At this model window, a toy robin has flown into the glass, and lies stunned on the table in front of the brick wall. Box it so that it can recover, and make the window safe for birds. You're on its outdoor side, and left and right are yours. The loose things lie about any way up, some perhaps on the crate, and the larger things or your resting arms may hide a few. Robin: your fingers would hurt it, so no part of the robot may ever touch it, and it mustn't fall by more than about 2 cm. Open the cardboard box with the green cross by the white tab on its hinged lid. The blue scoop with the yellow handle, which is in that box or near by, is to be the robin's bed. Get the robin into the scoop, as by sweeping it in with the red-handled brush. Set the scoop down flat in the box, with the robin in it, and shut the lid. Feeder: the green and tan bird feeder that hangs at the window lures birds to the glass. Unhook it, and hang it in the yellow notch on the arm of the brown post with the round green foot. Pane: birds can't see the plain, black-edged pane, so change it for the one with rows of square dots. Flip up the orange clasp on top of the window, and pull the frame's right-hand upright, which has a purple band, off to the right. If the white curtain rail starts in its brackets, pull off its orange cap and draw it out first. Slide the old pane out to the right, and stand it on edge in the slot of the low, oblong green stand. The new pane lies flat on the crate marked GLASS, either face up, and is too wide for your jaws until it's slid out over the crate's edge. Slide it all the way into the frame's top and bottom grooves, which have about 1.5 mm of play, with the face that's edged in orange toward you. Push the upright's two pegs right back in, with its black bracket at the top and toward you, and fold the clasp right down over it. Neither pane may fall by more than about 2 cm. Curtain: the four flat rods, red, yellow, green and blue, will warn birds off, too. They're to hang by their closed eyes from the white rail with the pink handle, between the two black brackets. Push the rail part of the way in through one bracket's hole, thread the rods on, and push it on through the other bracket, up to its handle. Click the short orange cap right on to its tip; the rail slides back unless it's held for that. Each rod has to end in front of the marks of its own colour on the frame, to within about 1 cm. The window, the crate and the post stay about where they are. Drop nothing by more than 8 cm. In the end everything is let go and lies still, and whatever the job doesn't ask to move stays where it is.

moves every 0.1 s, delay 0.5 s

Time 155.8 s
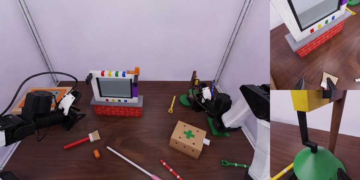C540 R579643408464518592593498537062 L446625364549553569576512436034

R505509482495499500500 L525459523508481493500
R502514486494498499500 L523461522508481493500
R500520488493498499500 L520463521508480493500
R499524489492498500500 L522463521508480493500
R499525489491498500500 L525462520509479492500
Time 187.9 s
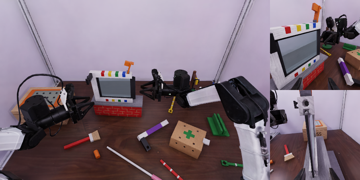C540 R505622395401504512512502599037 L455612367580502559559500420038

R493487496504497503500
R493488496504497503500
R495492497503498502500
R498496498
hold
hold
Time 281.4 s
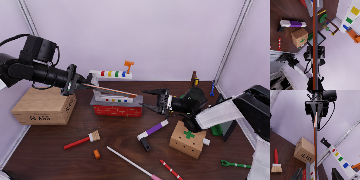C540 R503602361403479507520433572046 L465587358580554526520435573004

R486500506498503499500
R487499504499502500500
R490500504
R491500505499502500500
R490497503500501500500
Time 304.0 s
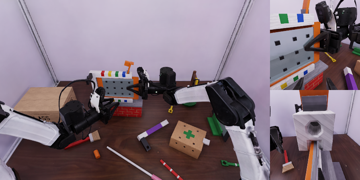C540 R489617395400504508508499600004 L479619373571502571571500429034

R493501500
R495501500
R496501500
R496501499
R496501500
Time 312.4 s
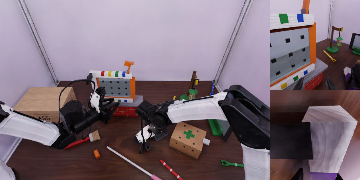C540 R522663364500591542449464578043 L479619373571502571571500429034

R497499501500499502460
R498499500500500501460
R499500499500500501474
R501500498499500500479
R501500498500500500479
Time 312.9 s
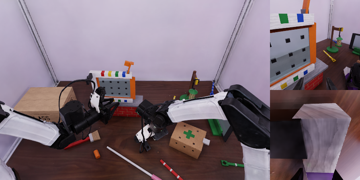C540 R522663366498590543449462577043 L479619373571502571571500429034

R501500499500500500479
R503485497499500499490
R506470495498500498490
R505464496
R501458499500501500490
R495460504503501503490
R493467506504501504490
R495474505503500503490
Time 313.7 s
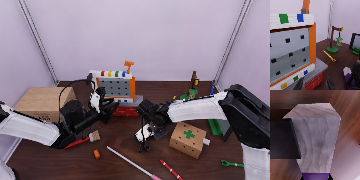C540 R522662365498590543448463577022 L479619373571502571571500429034

R494477505503500503490
R494477506504500504490
R493477506504501504490
R493478506504501504490
R493478506504501504490
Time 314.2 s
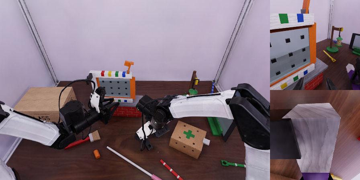C540 R523657364500592540447466578022 L479619373571502571571500429034

R494479506504500504490
R496484504503500503490
R499492502
hold
R501504500
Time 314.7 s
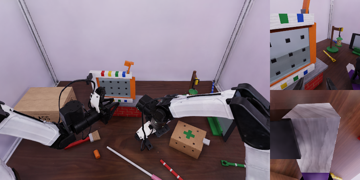C540 R522655364499591541447465578022 L479619373571502571571500429034

R501504500
R501504500
R501504500
R501504500
R501503500
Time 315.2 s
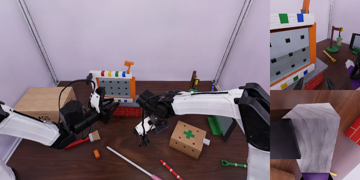C540 R521650365496590543449461577022 L479619373571502571571500429034

R501503500
R500503500
R500504500
R500503500
R500503500
R500503500
R500503500
R500503500
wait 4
R494497497495499506490 L499500500
R488494493489497512490
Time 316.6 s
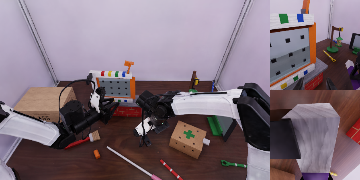C540 R521651365497590543449462577022 L479619373571502571571500429034

R486485497486498519490
R484475503485499523490
R483465507485501527490
R482458508485501529490
R482457505485501529490
R482457503484500529490
R481457503484500529490
R481459503483500529490
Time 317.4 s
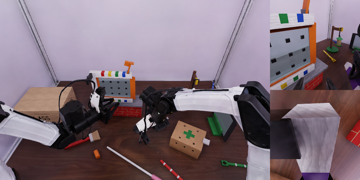C540 R520650368484593532456464582022 L479619373571502571571500429034

R480457506484500530490
R479457507485500531490
R479458508485499531490
R479459508485499531490
R478457511486499532490
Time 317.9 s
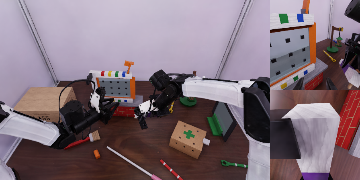C540 R517640374461589522469465588022 L479619373571502571571500429034

R478455512487499533490
R480458512487499533490
R482460512487499533490
R484465512487500532490
R486469511486500532490
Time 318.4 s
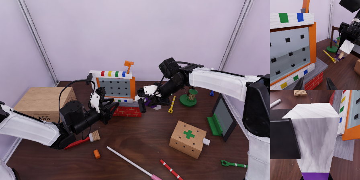C540 R514628381435575513485471595022 L479619373571502571571500429034

R489473509486500532490
R492478508486499531490
R494485506486499527490
R496487505488499524490
R497492501490498519490
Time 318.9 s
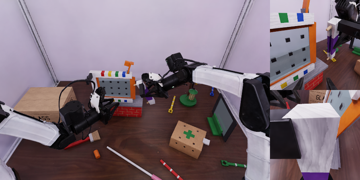C540 R511620388418556511499479598022 L479619373571502571571500429034

R497495498492498515490
R498495497495497511490
R495494495498496509490
R493494494500495507490
R493495493501495505490
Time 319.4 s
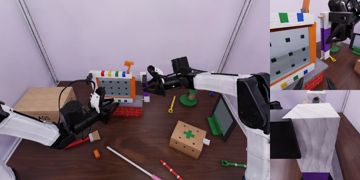C540 R510618394406532512511497599022 L479619373571502571571500429034

R491497490501494504490
R490496489501494504490
R490495490501494504490
R490495490501494503490
R491494490501494503490
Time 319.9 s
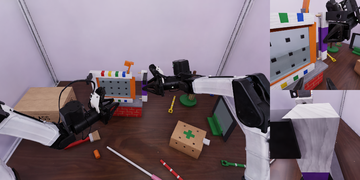C540 R509618396404525513514500599022 L479619373571502571571500429034

R493493491501494503490
R494492491501495503490
R494492491501495503490
R494492491501495503490
R495492492501495503490
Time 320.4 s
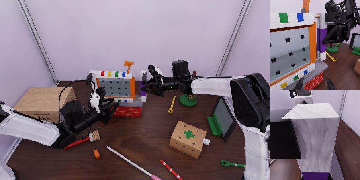C540 R508619396404525512513500599022 L479619373571502571571500429034

R496493494501496503490
R498494497501497502490
R499495499
R500497500
R500498501
R500498501
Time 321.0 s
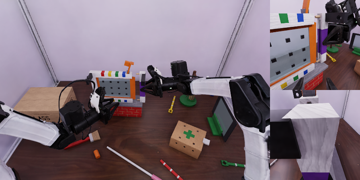C540 R506618394403524510510501599022 L479619373571502571571500429034

hold
hold
hold
hold
hold
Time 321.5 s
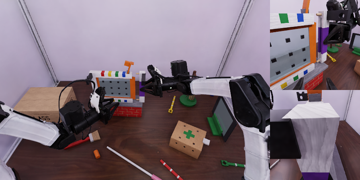C540 R506617394403522508508500600022 L479619373571502571571500429034

R497500504501501500490
R494498506502502501490
R493498507502502501490
R493503504
R494507503500502499490
R494509501499501499490
R494511500
R495510500
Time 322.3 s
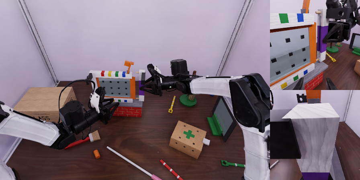C540 R505616394403521508508499600022 L479619373571502571571500429034

R496508500
R498505501
R500504502
R500504502
R500504502
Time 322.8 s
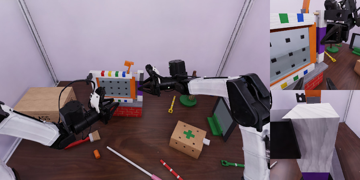C540 R503617394403521507507499600022 L479619373571502571571500429034

R500504501
R500505500
R501505499
R501504499
R501504498
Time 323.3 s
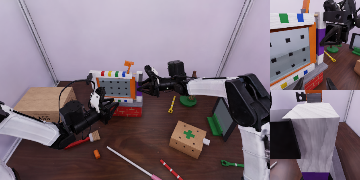C540 R503617394403521508508499600022 L479619373571502571571500429034

R501504498
R501503498
R501502499
R500501499
hold
hold
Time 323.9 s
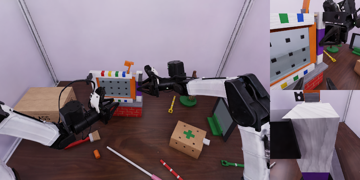C540 R502618395403521509509498600022 L479619373571502571571500429034

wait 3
R498500497499499500490
R496500495
R496500495499498500490
R495499494
R494499494500498500490
R495499495
R495499495
R496499495
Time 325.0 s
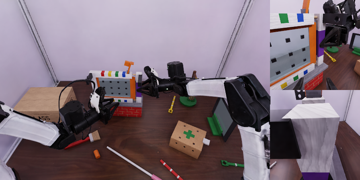C540 R502619394403522508508499600022 L479619373571502571571500429034

R496499496
R496499496
R496499496
R496499496
R496499496
R496499496
R497499496
R497498498
R497497500
R497497500
R497497500
R497497500
R497497500
R497497499
R498498499
R499498498
R500498498
R500498498
R501498498
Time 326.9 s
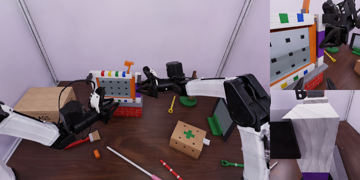C540 R501619394403522507508500600022 L479619373571502571571500429034

R501498498
R501498498
R501498498
R501498498
R501498498
R501498498
R501498498
R501498498
R501498498
R501498498
R498496501501499501490
R496494503503500502490
R494495504502501502490
R493497504501502501490
R491498504
R490500504500502500490
R490500504
R492500504
R493500503
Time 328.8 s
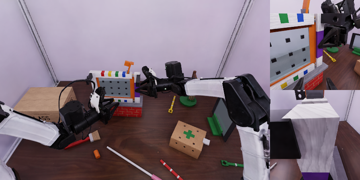C540 R500619394403522507507500600022 L479619373571502571571500429034

R494500504500503500490
R494500504500503500490
R494500504500503500490
R495500503500503499490
R496500503
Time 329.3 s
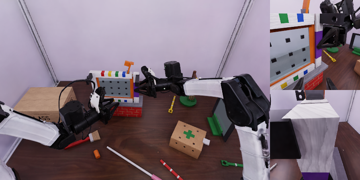C540 R499619394403522506506500600022 L479619373571502571571500429034

R498500503
R499500503
R500500503
R500500503500502500519 L496495509497492502500
R500500503500502500519 L492491517494485504500
R500500503500502500517 L490480522493481505488
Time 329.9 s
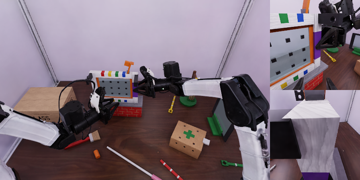C540 R498619394403522507507500600022 L479619373571502571571500429034

R506501509500504499500 L493469522494480504488
R509502510500504499500 L495466519495481503484
R509502510500503499500 L496468517495481504491
R508502509500503499500 L496480513494485504494
R506502507 L496478512495486503493
R506502506 L496473512496486502493
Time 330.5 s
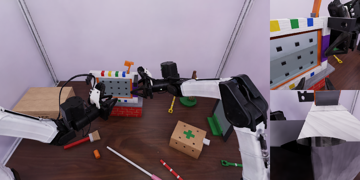C540 R495618392402522505505500600040 L478615377562505578578500438026

R505502505 L498474510497488501500
R514503499499500499500 L501470509498489500496
R521504495498499498500 L501476507498491500500
R526504491497497498500 L502478507498492500500
R524504486497496498500 L502484506498494500500
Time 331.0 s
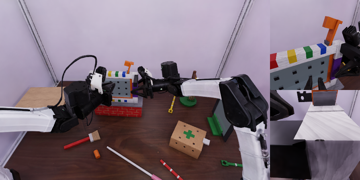C540 R496618393403522506506500600040 L477600383546508589589501454004

R520497484499496499500 L505494506498495502500
R515493483500496500500 L507501506497496503500
R514491485501497501500 L510504507497497503500
R513492487 L511504507497498503500
R512494488 L509504506497498503500
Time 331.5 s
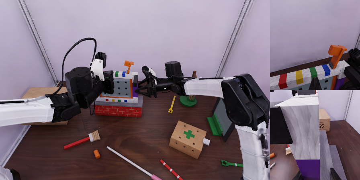C540 R501620396403523508509501600040 L477588385538505593593499462000

R511493490500498501500 L510501504498499502500
R511491491501499501500 L512498503500500501500
R508493490 L511499503
R506494489 L509502503
R503496488 L507502503
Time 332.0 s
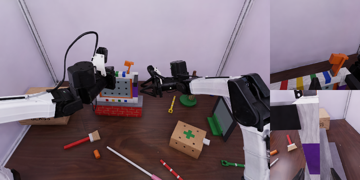C540 R507618395403523508509501600040 L478585387534506594594500466000

R503498488 L507502503
R503498488 L507502503
R503498488 L507502503
R502496490 L506502502
R501496494 L503501500
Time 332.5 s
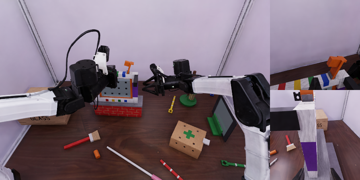C540 R509617396403523510510500599040 L479584388534506594594500466000

R500498497
R500502498
R500504499
R500503500
hold
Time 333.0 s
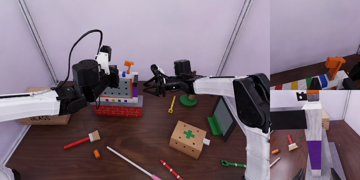C540 R510616394403522509509500600040 L481585388534507594594500466000

hold
hold
hold
hold
hold
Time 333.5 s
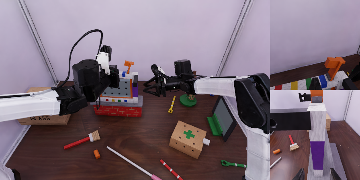C540 R510616393403522508508500600040 L481585388534507594594500466000

L502500510500501500500
L504501520
L507502525
L509506527
L508507524
L508504520499501500500
L504503514
L501503509
L498504505
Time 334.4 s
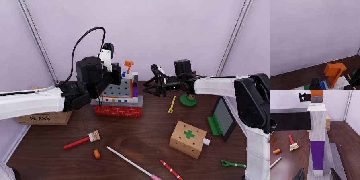C540 R510616393403522508508500600040 L484584393533506594594500467000

L498504505
L498504505
L498504504
L506501500499499501500
L513498495499498502500
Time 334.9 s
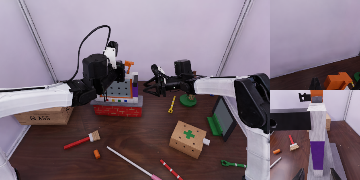C540 R510616393403522508508500600040 L486584397534507594594500466000

L518494494
L520492493
L520493493500499500500
L520495495
L522499494
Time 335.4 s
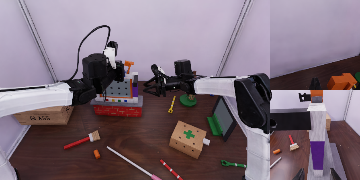C540 R510616393403522508508500600040 L486585399533508594594501466000

L525502493500500499500
L525506492
L524508492
L517506494
L514506496501500498500
